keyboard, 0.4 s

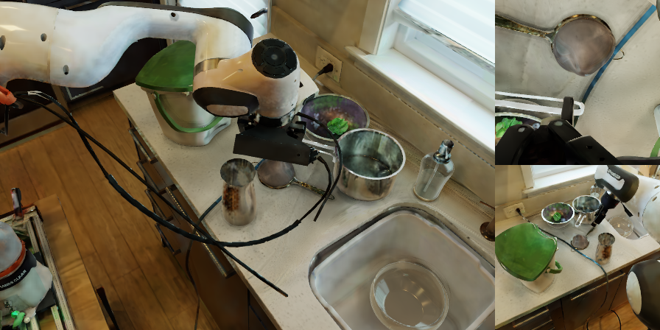R 47 705 707, 3 92 39, -98 -5 19, 67. Camera 907, -1 74 67, 100 1 0

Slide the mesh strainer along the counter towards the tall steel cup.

> d17 f41 w10 i12 q8 j2 z9
